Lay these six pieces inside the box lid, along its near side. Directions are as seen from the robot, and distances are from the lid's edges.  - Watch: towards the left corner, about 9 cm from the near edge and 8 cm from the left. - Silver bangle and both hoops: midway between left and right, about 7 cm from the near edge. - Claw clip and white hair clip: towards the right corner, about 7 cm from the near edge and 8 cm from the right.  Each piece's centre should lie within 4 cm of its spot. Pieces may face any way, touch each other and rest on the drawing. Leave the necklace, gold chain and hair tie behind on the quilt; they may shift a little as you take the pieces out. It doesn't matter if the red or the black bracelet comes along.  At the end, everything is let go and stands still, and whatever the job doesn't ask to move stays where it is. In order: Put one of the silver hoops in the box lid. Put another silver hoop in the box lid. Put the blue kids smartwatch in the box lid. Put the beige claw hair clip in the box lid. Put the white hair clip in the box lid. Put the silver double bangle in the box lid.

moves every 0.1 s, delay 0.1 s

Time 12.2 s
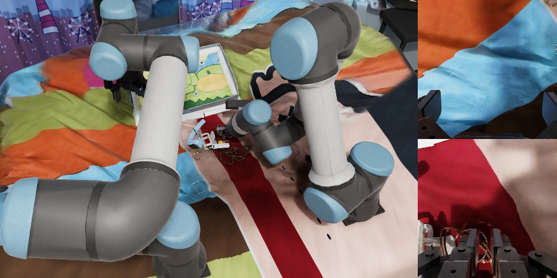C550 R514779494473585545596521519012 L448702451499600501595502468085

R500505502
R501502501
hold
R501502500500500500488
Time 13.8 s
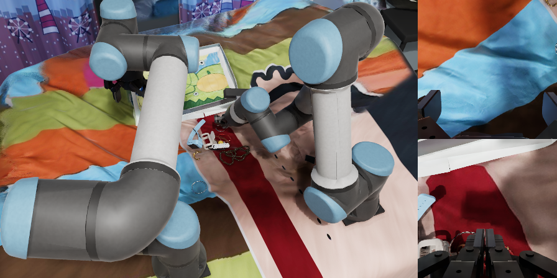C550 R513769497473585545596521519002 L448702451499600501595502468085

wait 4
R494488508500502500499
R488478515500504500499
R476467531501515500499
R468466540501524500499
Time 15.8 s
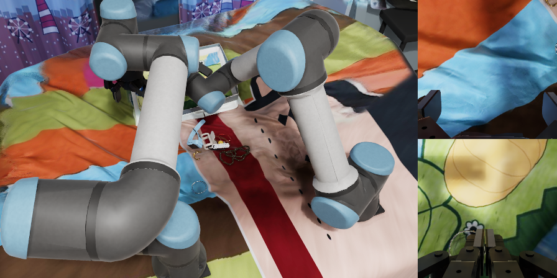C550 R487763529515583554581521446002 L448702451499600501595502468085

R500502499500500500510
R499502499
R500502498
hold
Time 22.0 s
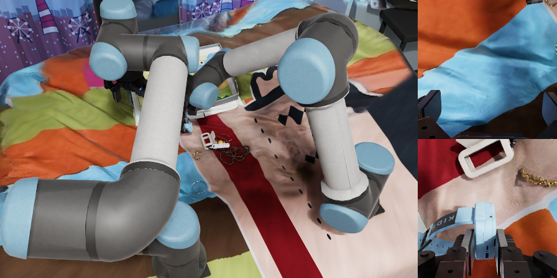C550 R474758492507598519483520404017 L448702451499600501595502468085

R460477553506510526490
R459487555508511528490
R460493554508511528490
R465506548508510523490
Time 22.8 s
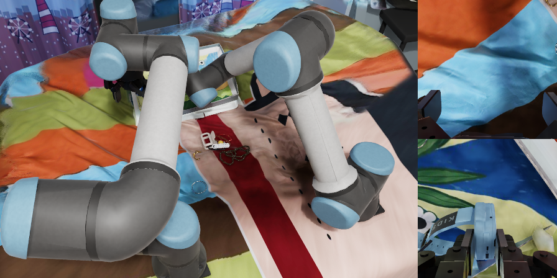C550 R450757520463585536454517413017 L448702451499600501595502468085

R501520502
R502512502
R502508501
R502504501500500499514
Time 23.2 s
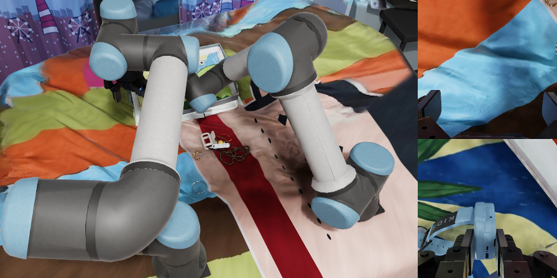C550 R449762521463585536454517413017 L448702451499600501595502468085

R502504501500500499514
R502503501500500500514
R502503501500500500508
R502503500
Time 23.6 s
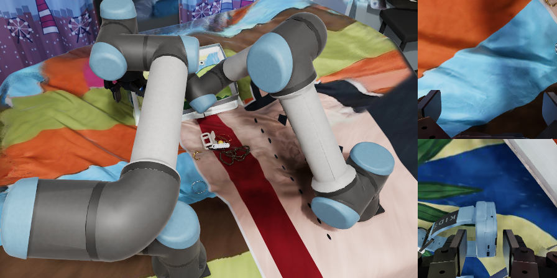C550 R450762521463585537454517413031 L448702451499600501595502468085

R501502500
hold
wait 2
R506490495
R512480491499501500500
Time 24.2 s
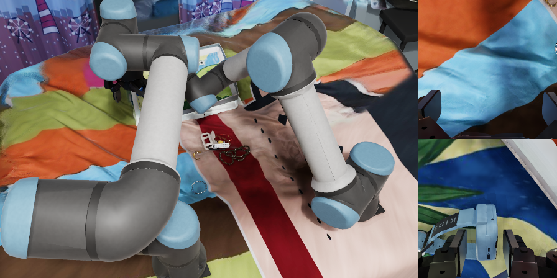C550 R450762521463585536454517413031 L448702451499600501595502468085

R528472482493505498485
R540471478487509497485
R554480474478515496486
R560491475474518497500
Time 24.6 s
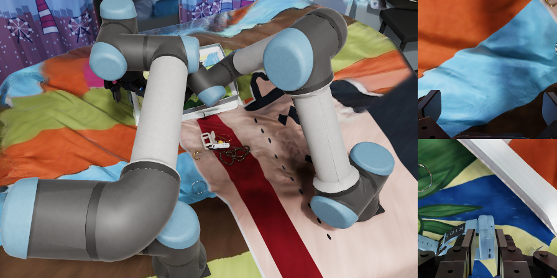C550 R463754513469591527446507416016 L448702451499600501595502468085

R564502474471522500500
R564505474471523503500
R563506474471525507500
R562506475471525508500
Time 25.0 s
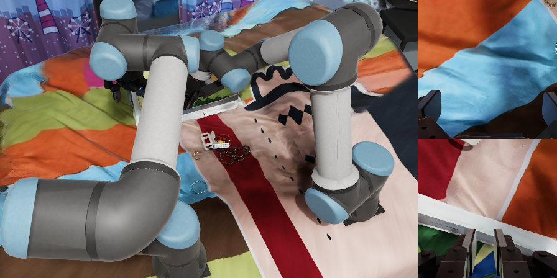C550 R484755505473596503428482434016 L448702451499600501595502468085

R560506475473526511500
R557506477475526512500
R546505481481522512500
R536503486485518510500
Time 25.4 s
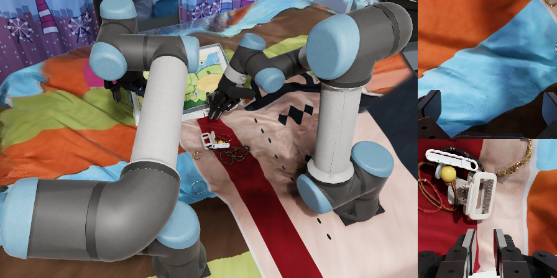C550 R505758496458589482416455470016 L448702451499600501595502468085

R519501493493509506500
R508499498497504502500
hold
hold
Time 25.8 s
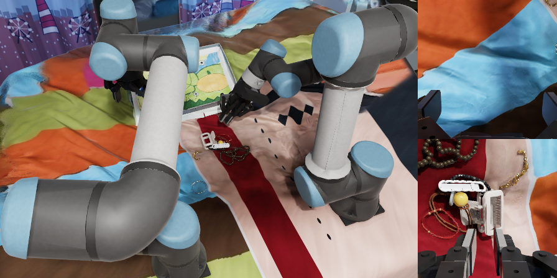C550 R512759494450584479417447485016 L448702451499600501595502468085

hold
hold
R494509497502500500500
R488519495504500500500
R484528492504500499500
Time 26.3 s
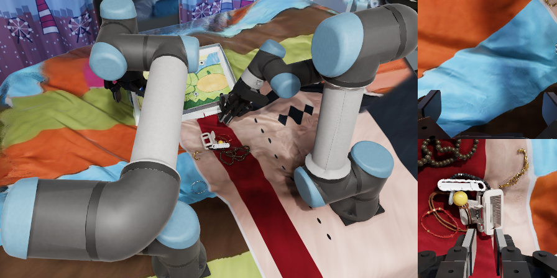C550 R510762493450585481417447483016 L448702451499600501595502468085

R484528493504500499500
R486526493
R488522494
R492517496
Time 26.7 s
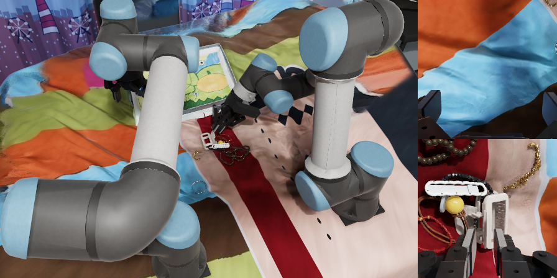C550 R505770491451586484416448482016 L448702451499600501595502468085

R494513497
R496508498
R497504498
R499501499500499500484
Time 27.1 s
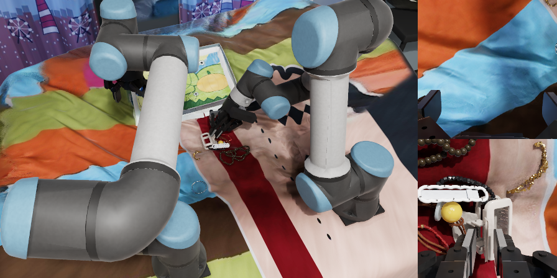C550 R503774490451586484416448482016 L448702451499600501595502468085

R500500500500499500484
R501499501500500500484
R501498501
R495496501
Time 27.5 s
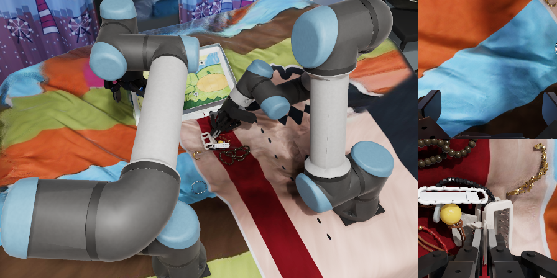C550 R503774490451586483416448482003 L448702451499600501595502468085

R487495500
R483486500
R483479499
R487471500
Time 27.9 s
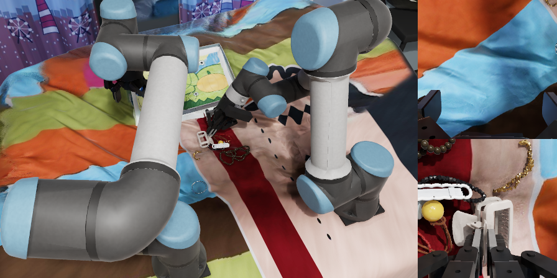C550 R499771490451586483416448482003 L448702451499600501595502468085

R489469500
R494479500
R497490500
hold
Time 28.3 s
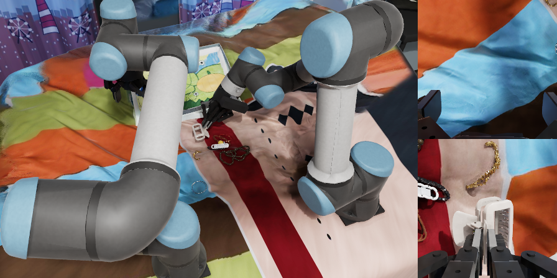C550 R496762490451586483416448482003 L448702451499600501595502468085

hold
R502488508
R504477515
R510464533504500498497
R514460544506500496497
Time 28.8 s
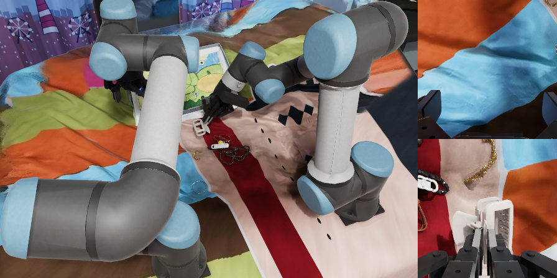C550 R497757493451586484416449482003 L448702451499600501595502468085

R519463559511500494497
R520470564512501492497
R521480567514502492497
R521486567514502491497
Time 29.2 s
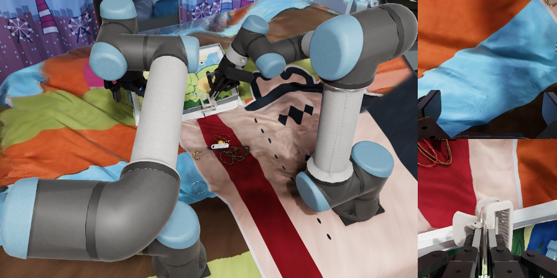C550 R503744517460591497412460475003 L448702451499600501595502468085

R520498562513502492497
R519505558511502492497
R513516538507502496497
R508521523504501498497
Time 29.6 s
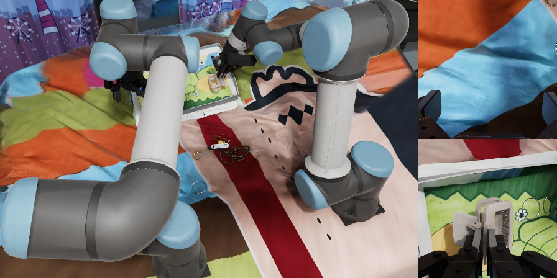C550 R509745535467594510408471473003 L448702451499600501595502468085

R503521508
R502518504
R501511501
R501508500
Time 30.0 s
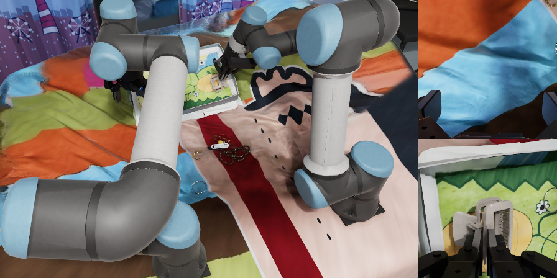C550 R510751539468594513408472472003 L448702451499600501595502468085

R501503501500500500514
R501502500500500500512
R501501501500500500512
hold
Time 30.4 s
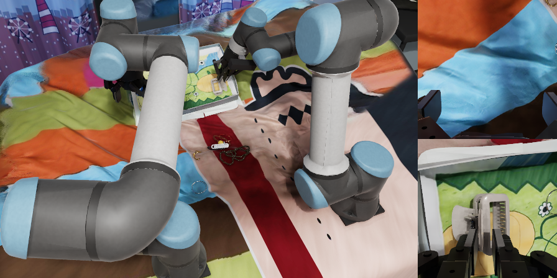C550 R510752539468594513408472472016 L448702451499600501595502468085

hold
hold
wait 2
R503491494499502498500
R505481488497503497500
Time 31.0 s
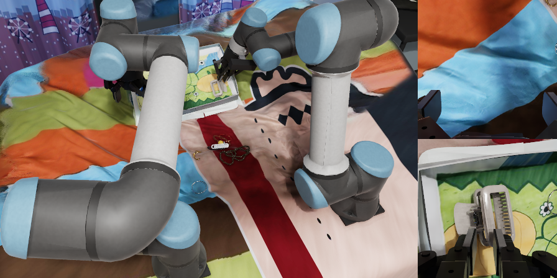C550 R511752539469594513408473473016 L448702451499600501595502468085

R503480467491507491540
R498485451485510486540
R493502437480513482540
R492514437478513482540
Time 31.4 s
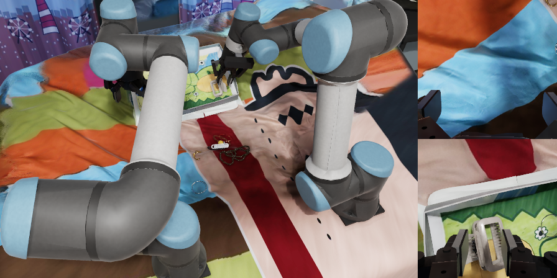C550 R511747523484599500402484487041 L448702451499600501595502468085

R491528437476512483529
R492531439476510483516
R492532442477508485500
R492530445477507487500
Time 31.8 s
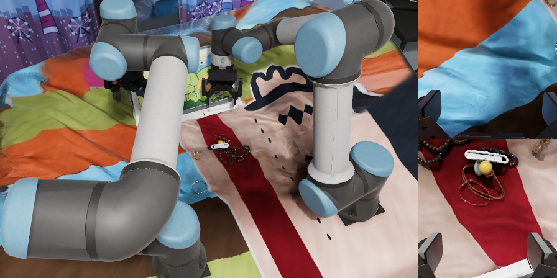C550 R509757504502597475400502502069 L448702451499600501595502468085

R493524455481506491500
R494519464485504493500
R497510481493502497500
R498504492497500499500
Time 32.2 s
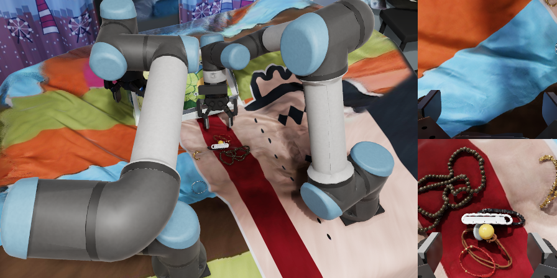C550 R507765489510588453401515506069 L448702451499600501595502468085

hold
hold
hold
hold
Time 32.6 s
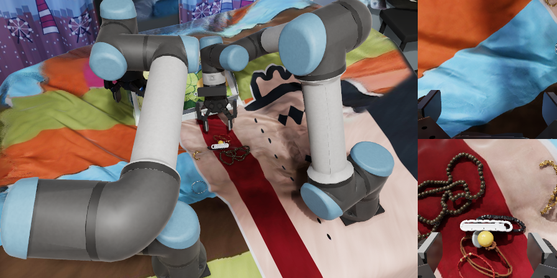C550 R507766488510587452401515506069 L448702451499600501595502468085

R500509495497501501500
R502519491494501502500
R503526487493502503500
R503526487494501502500
R502522488497501501500
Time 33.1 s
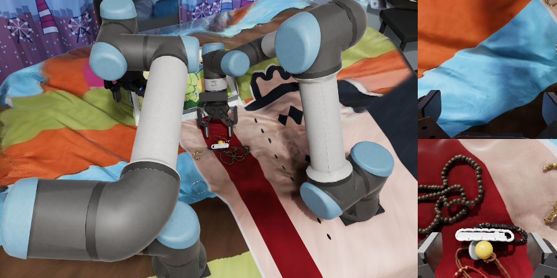C550 R508772484507584447401513507069 L448702451499600501595502468085

R502520490
R502514491
R501512492
R501507495
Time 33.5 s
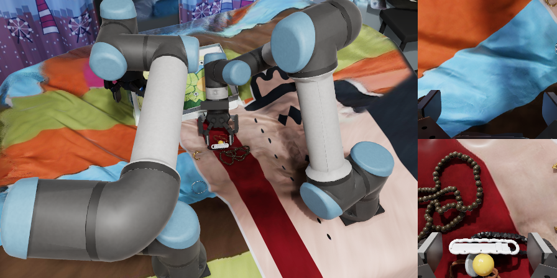C550 R508778481507584445401513507069 L448702451499600501595502468085

R500505497
R501502498
R500501498
R500501499499500500460
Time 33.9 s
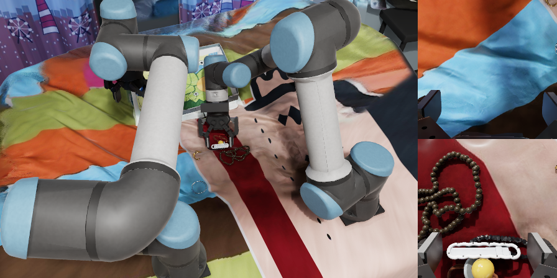C550 R508779480507583445401513507069 L448702451499600501595502468085

R500500499499500500460
R500500500500500500460
R500499501500500500460
R500490501500500500460
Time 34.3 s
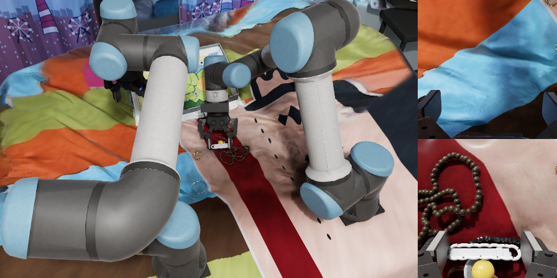C550 R508780480507583445401513507058 L448702451499600501595502468085

R500481500500500500460
R500475500
R500475500
R500483501
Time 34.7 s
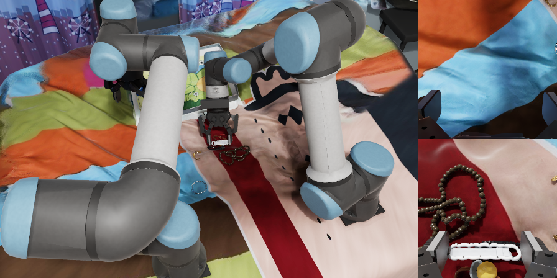C550 R509774480507583445401513507058 L448702451499600501595502468085

R500491501
R499498501
R499498501
R499498501
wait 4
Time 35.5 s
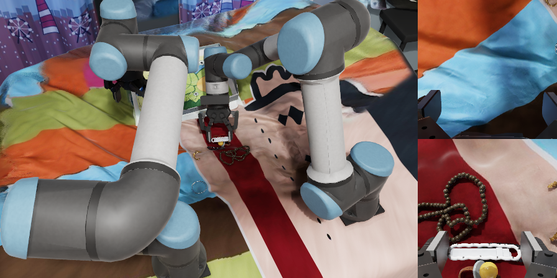C550 R508771480507583445401513507058 L448702451499600501595502468085

R498489510500501501490
R496479520501503501490
R492469541506513502490
R489467553510522502490
R486471567517535503490
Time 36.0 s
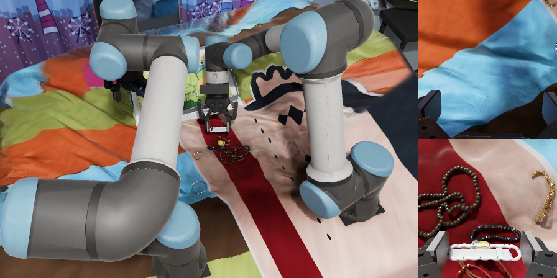C550 R506762492498586450403510521058 L448702451499600501595502468085

R485476571522541503490
R485484574525546500490
R486488573524545498490
R488497568522542495490
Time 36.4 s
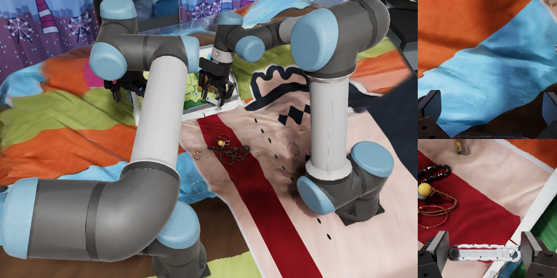C550 R500755515479596479422497563058 L448702451499600501595502468085

R490504564520538493490
R493515544513526494490
R495522528508517496490
R498524509503506498490
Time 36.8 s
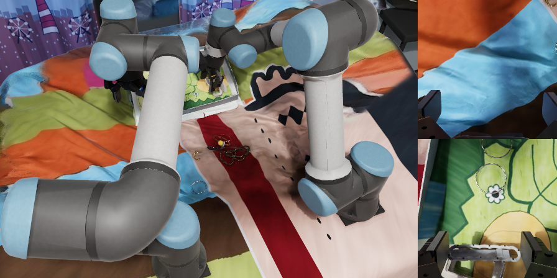C550 R497757536484598510456483588058 L448702451499600501595502468085

R499521503501503499490
R500513499
R500509499
R501505499499500500514
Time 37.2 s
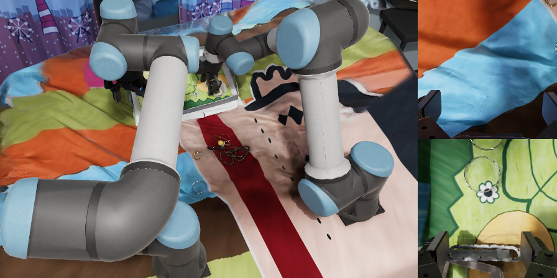C550 R496761537484598512458482589058 L448702451499600501595502468085

R501505499500500500510
R501504499500500500510
R501504500500500499507
R501502500
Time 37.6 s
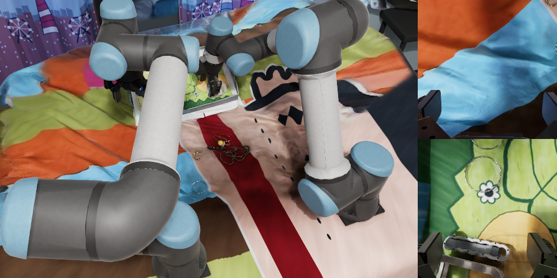C550 R496762537484598512458482589068 L448702451499600501595502468085

hold
hold
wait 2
R500490492499497501500
R500479485498494502500
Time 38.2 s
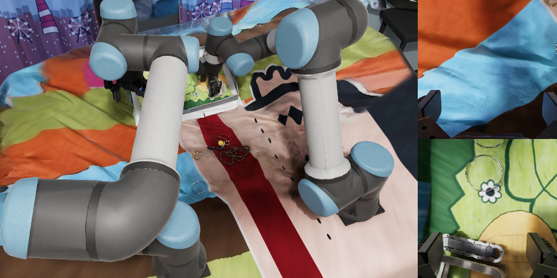C550 R496762537485598512458483589068 L448702451499600501595502468085

R495475462495484505460
R491479446493477506460
R488489430490470507460
R488495427489469506462
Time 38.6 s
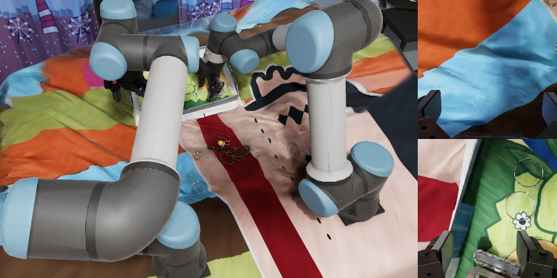C550 R494755520477597499437486577037 L448702451499600501595502468085

R488502424488467506477
R487504424488467505487
R487506425487467503500
R488506425487468502500
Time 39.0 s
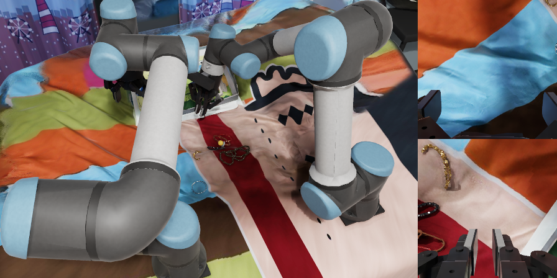C550 R490756492477594474412492547014 L448702451499600501595502468085

R488507425487468500500
R488507425487467500500
R488507427488467498500
R489506429488468498500
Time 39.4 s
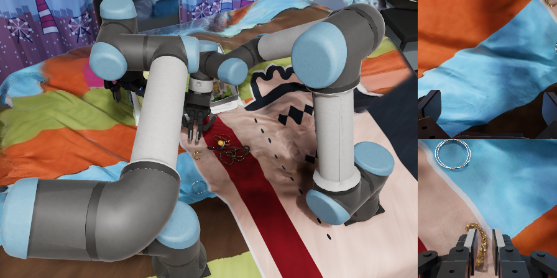C550 R487758469491588454401497514014 L448702451499600501595502468085

R491506441490474497500
R492505452492478497500
R496503475496488498500
R498501489498495499500
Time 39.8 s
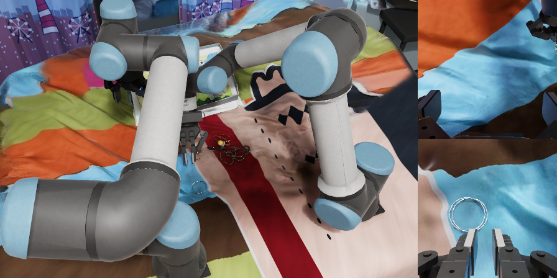C550 R484761448510582444402500483014 L448702451499600501595502468085

hold
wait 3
R501510493500497500500
R502521485500495500500
R503529479500493500500
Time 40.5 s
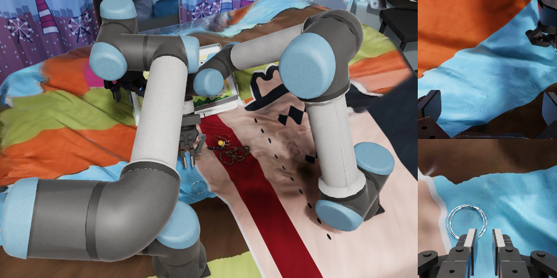C550 R484762446512582444402500479014 L448702451499600501595502468085

R504530478500494500500
R504527481500496500500
R504524483
R503518487
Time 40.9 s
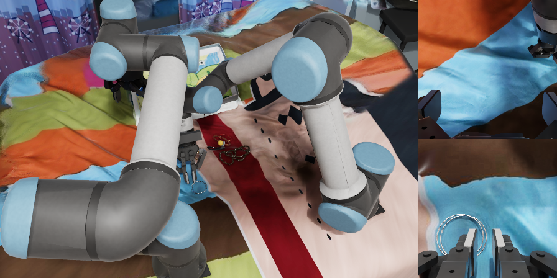C550 R485772439516582445404500473014 L448702451499600501595502468085

R503514489
R502508493
R501504496
R500501498
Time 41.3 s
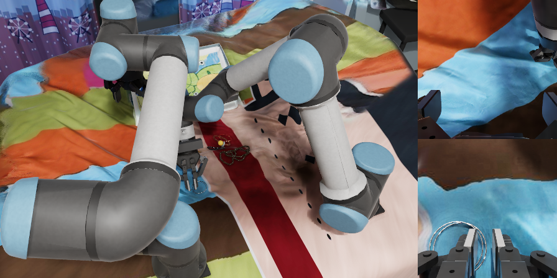C550 R486777436516582445404500473014 L448702451499600501595502468085

hold
R500501499500499500486
R500501499500499500486
R500500500500499500487
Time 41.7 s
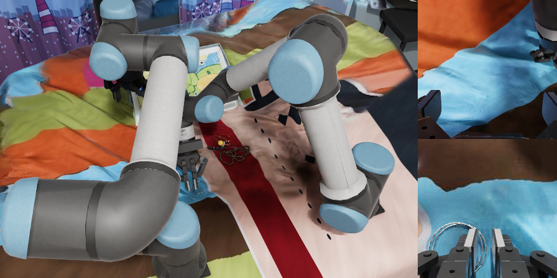C550 R486777436516582445404500472008 L448702451499600501595502468085

hold
R500490500
R500481500
R500474500
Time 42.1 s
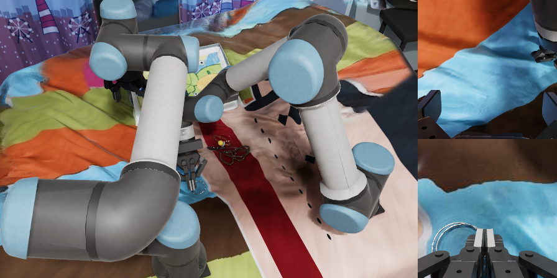C550 R486774435517582445404500472001 L448702451499600501595502468085

R500474501
R499483501
R499491501
R499497501
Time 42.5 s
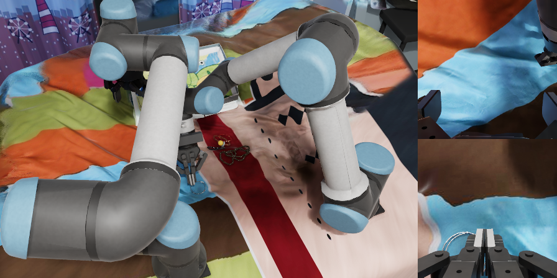C550 R486769435517582445404500472001 L448702451499600501595502468085

R499498501
R499498501
R499498501
R499498501
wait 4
R500501500500500500514
